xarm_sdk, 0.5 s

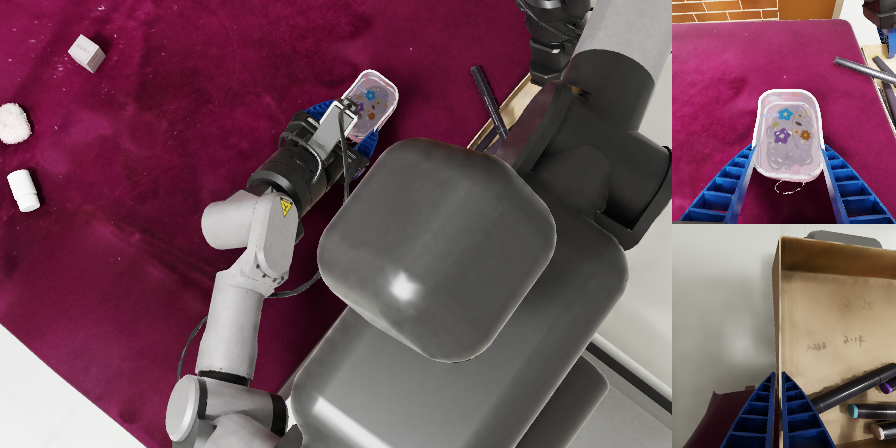R 30 -467 -25, -50 21 -84, 6 98 20, 6. L 265 -221 55, -2 -82 -58, -100 3 0, 62. Camera 63 100 1492, 9 -12 -99, -81 -59 0
right.set_servo_cartesian([29.6, -466.7, -24.8, 166.3, -30.2, -176.4])
right.set_gripper_position(47)
left.set_servo_cartesian([265.3, -220.6, 55.1, 179.9, -54.9, -91.6])
left.set_gripper_position(513)

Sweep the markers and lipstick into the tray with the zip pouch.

right.set_servo_cartesian([24.3, -466.9, -24.1, 166.2, -30.9, -176.1])
right.set_gripper_position(0)
left.set_servo_cartesian([265.2, -220.4, 55.2, 180.0, -54.8, -91.7])
left.set_gripper_position(428)
